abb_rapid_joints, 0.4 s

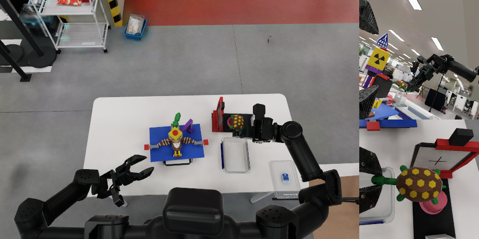R joints -40 -56 30 -91 -133 63 -59, 479 -274 141, 30 25 -92, -6 -96 -28, 18. L joints -22 78 -62 -102 -34 -44 45, 331 148 229, 40 -90 17, -28 -30 -91, 85. Camera 1 41 1280, 45 -2 -89, -3 -100 1
T_ROB_R: MoveAbsJ [-40.0,-55.9,30.3,-91.2,-132.9,63.2,-58.7], vmax, fine, tool0;
T_ROB_R: g_MoveTo 17.8;
T_ROB_L: MoveAbsJ [-22.1,77.6,-61.5,-101.7,-34.5,-44.0,45.3], vmax, fine, tool0;
T_ROB_L: g_MoveTo 84.7;

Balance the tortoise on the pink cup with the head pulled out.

T_ROB_R: MoveAbsJ [-62.5,-41.3,41.8,-60.8,-118.9,81.8,-54.7], vmax, fine, tool0;
T_ROB_R: g_MoveTo 0.0;
T_ROB_L: g_MoveTo 84.4;
